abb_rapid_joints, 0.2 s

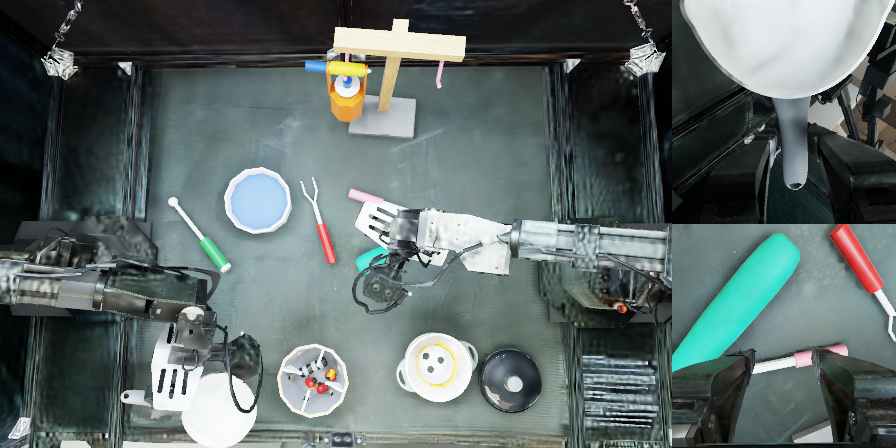R joints -9 6 20 -3 53 -72, 71 -77 89, 7 17 -98, 41 89 18, 42. L joints -8 -7 33 -49 88 3, -194 271 187, -71 37 -60, -69 -18 70, 24. Camera -3 -5 843, 11 3 -99, 1 -100 -3
T_ROB_R: MoveAbsJ [-8.8,6.1,19.9,-2.6,53.2,-71.6], vmax, fine, tool0;
T_ROB_R: g_MoveTo 42.3;
T_ROB_L: MoveAbsJ [-8.0,-6.6,32.7,-48.7,88.4,2.8], vmax, fine, tool0;
T_ROB_L: g_MoveTo 24.1;

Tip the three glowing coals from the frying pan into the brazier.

T_ROB_R: MoveAbsJ [-5.7,9.8,15.6,-9.1,54.8,-73.4], vmax, fine, tool0;
T_ROB_R: g_MoveTo 41.9;
T_ROB_L: MoveAbsJ [-11.8,-10.6,34.9,-38.7,83.5,-0.7], vmax, fine, tool0;
T_ROB_L: g_MoveTo 0.0;
